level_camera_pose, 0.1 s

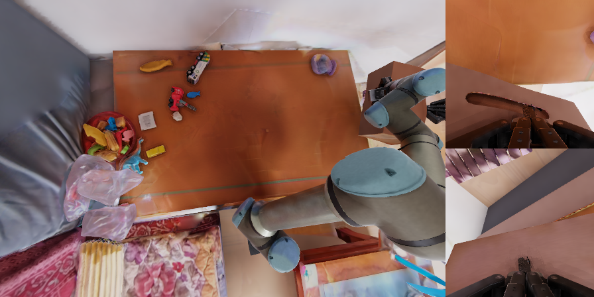R 963 690 290, -58 72 39, -56 1 -83, 0. L 755 675 338, 41 86 29, -21 -22 95, 0. Camera 849, 9 99 13, 100 -10 0
R741673322442572539444501417000 L689669334541586529479478595000

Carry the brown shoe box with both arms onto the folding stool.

R744672323442571540444500417000 L694668334543586528480478596000
